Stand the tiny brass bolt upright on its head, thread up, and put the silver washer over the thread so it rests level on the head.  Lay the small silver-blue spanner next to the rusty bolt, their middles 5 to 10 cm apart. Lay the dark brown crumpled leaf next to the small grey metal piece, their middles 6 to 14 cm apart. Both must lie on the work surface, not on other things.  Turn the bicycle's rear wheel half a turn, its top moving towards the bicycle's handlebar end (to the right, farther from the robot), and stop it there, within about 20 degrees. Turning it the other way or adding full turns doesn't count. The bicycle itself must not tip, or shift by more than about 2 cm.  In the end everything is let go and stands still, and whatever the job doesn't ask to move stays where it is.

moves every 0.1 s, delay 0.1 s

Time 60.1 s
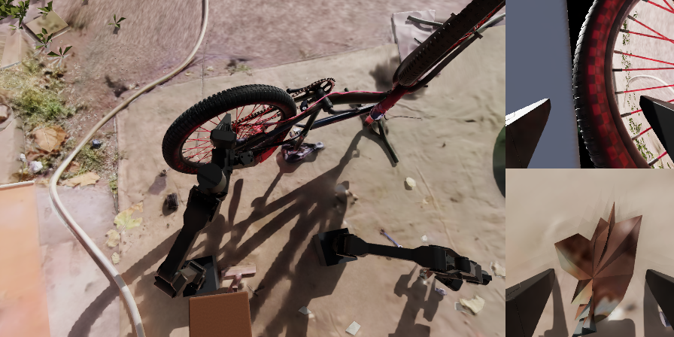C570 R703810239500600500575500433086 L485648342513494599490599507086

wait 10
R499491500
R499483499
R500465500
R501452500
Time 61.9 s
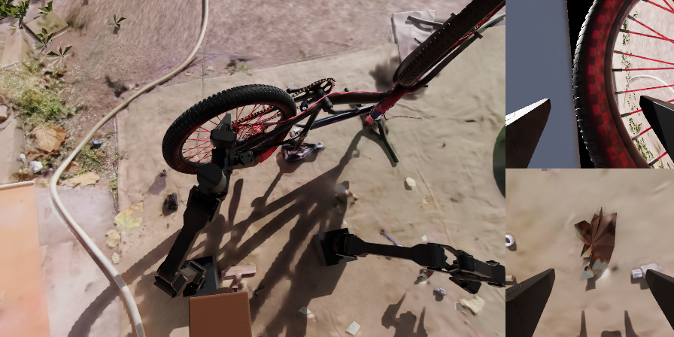C570 R703786239499600500574501433086 L485648342513494599490599507086

R499473500
R499480500
R500488500
R501491500
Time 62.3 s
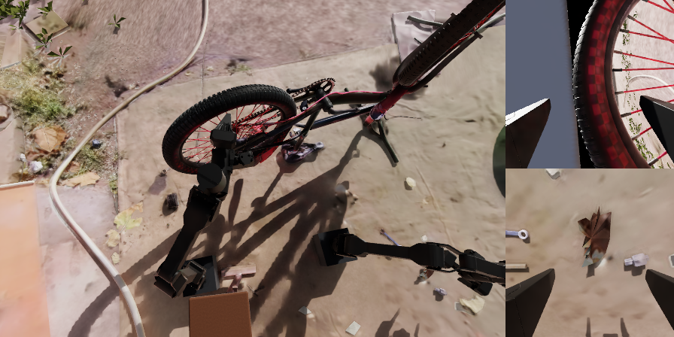C570 R703776239499600500574501433086 L485648342513494599490599507086

R500495500
R500497499
hold
hold
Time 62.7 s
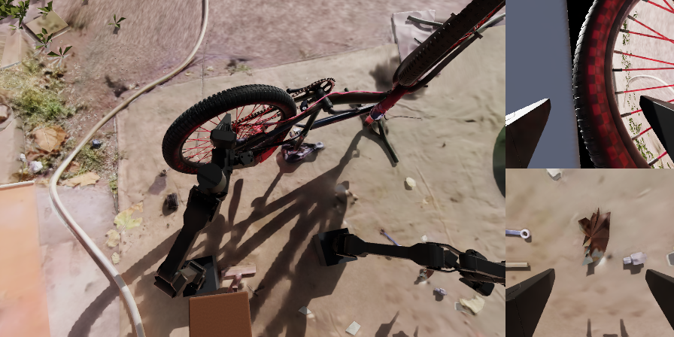C570 R703774239499600500574501433086 L485648342513494599490599507086

hold
hold
hold
hold
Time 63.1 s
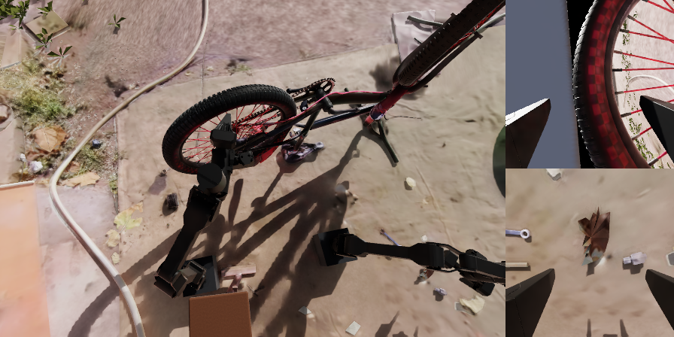C570 R703774239499600500574501433086 L485648342513494599490599507086

hold
hold
hold
hold
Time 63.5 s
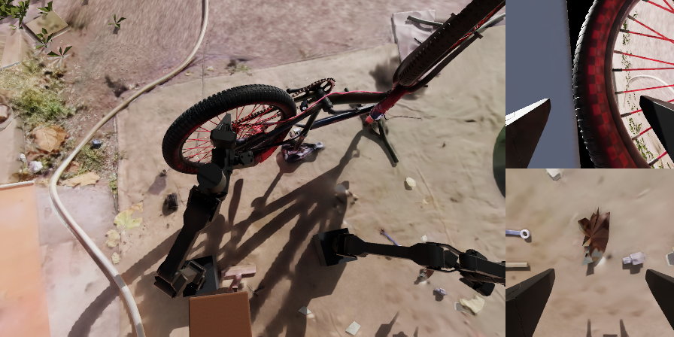C570 R704774239499600500574501433086 L485648342513494599490599507086

hold
hold
hold
hold
